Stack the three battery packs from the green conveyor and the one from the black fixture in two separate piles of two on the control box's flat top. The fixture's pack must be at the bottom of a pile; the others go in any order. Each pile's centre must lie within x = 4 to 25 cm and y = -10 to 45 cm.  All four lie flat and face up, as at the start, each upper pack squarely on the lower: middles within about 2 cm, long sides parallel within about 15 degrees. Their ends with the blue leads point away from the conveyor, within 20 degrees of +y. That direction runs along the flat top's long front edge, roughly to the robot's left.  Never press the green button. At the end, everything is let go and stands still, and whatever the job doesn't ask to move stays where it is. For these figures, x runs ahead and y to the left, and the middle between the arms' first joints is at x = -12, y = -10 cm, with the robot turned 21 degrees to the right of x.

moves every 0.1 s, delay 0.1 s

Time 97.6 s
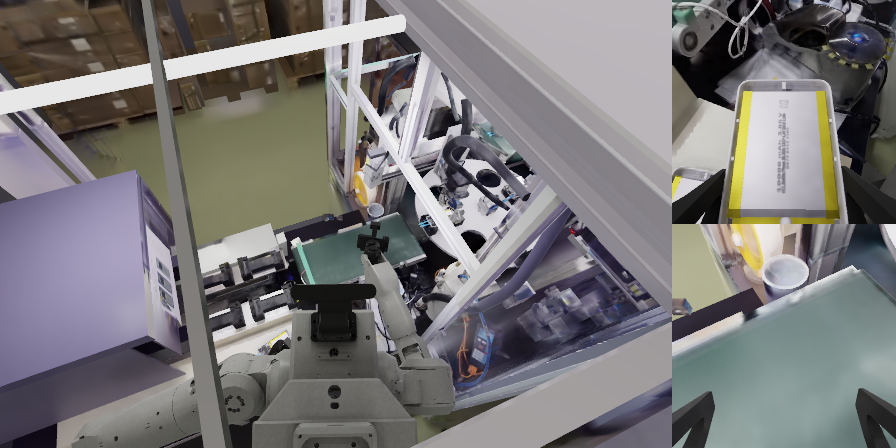C557 R544827448513561578599499484089e568815304 L462841328560560553567499426068e352755247

L481524481498506503490e489485518
L481528481498506502490e490488520
L480529490499506502490
L479528500501504503490
L486527499500503502490
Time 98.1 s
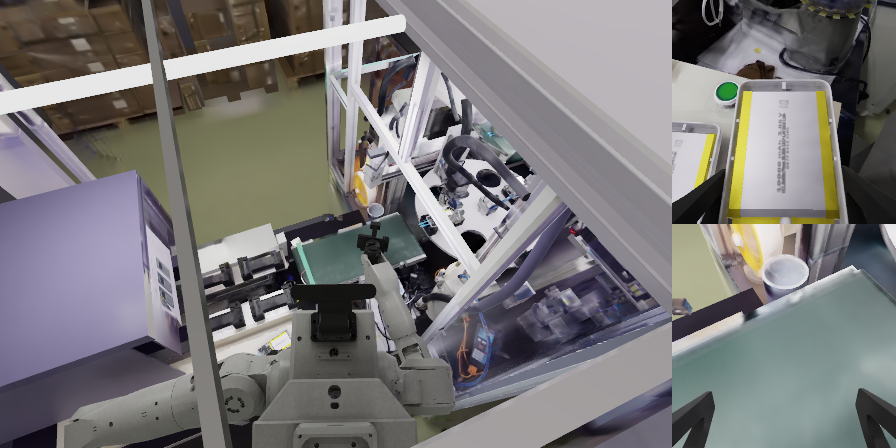C557 R544827448513561578599499484089e568815304 L455852320563562546559500419068e348749253

L493525496
L497519498
L497514501e503508502
L497510500e501504505
L496508503
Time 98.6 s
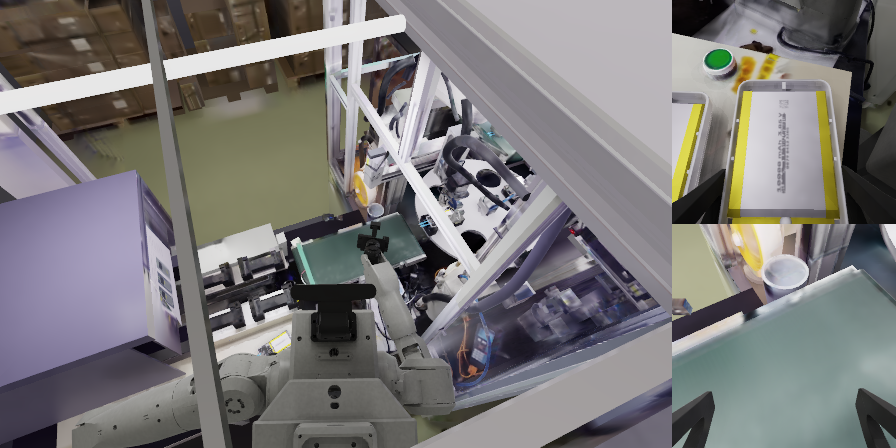C557 R544827448513561578599499484089e568815304 L454861318565562544557499418068e350754252

L494506504500499501514
L496505501500499501514
L496504500500500501512
L496505499
L496501499
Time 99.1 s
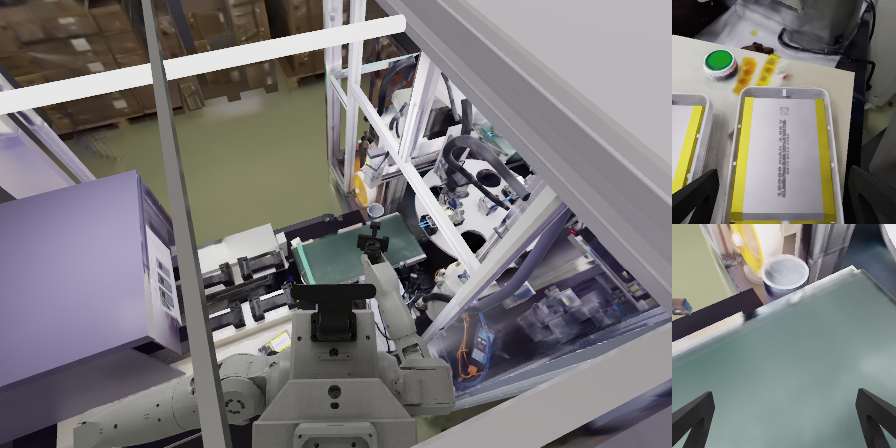C557 R544827448513561578599499484089e568815304 L454861319565561545557500418080e350754253

L495497498
L497486498
L498476498
L503466496
L506462496
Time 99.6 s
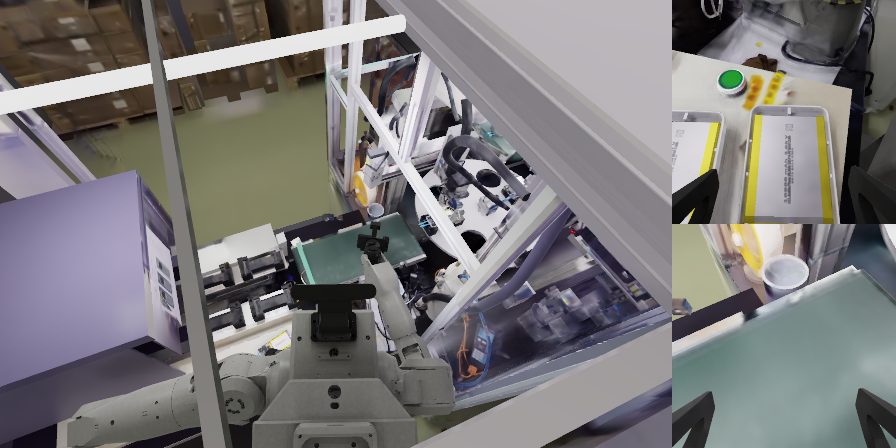C557 R544827448513561578599499484089e568815304 L454854320564561546558501418081e347749255

L506469496
L504480496
L499493496
L497501497e498496507
L498503497
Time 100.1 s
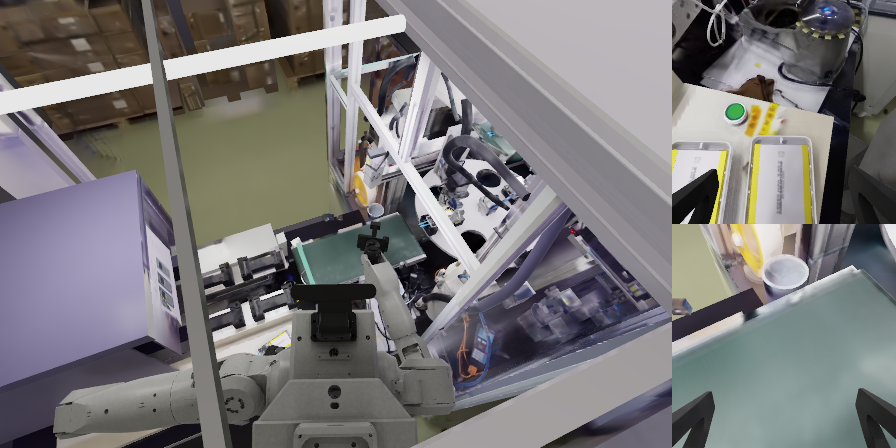C557 R544827448513561578599499484089e568815304 L456842320565561546557501418081e343740261

L498502501
L497501504
L497502500
L498502498
L499502499
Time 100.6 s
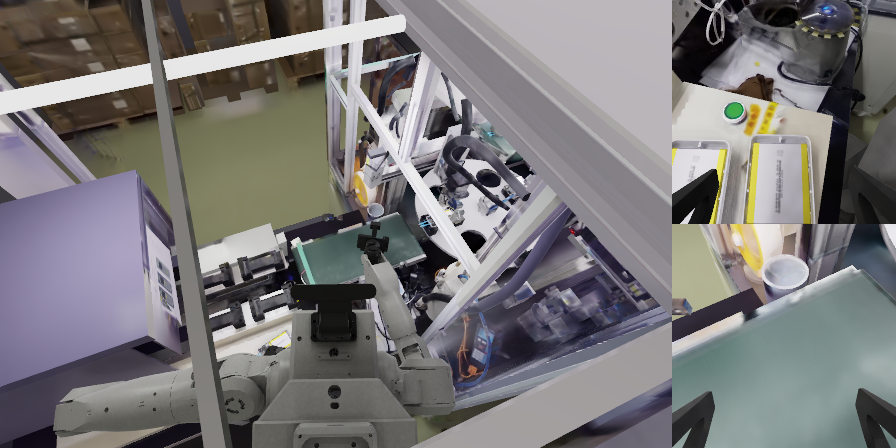C557 R544827448513561578599499484089e568815304 L456842320564562545557501418081e343740262

hold
hold
hold
hold
hold
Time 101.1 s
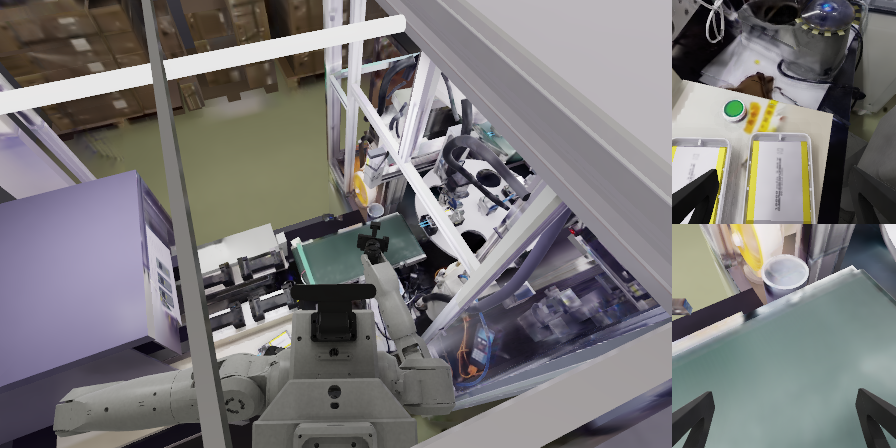C557 R544827448513561578599499484089e568815304 L456842319564562545557501418081e343740262

hold
hold
hold
hold
hold
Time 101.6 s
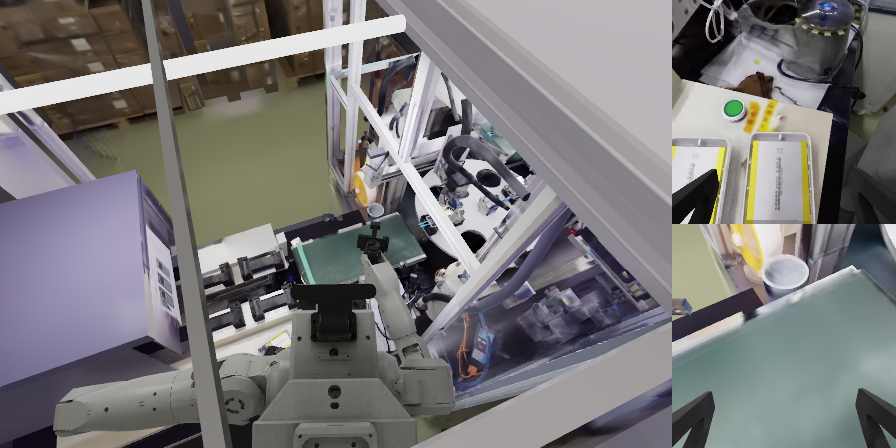C557 R544827448513561578599499484089e568815304 L456842319564562545557501418081e343740262

hold
hold
hold
hold
hold
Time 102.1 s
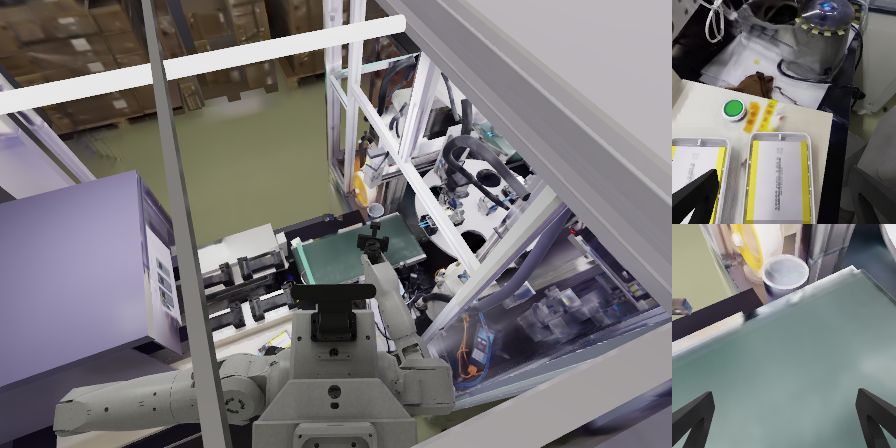C557 R544827448513561578599499484089e568815304 L456842319564562545557501418081e343740262

done
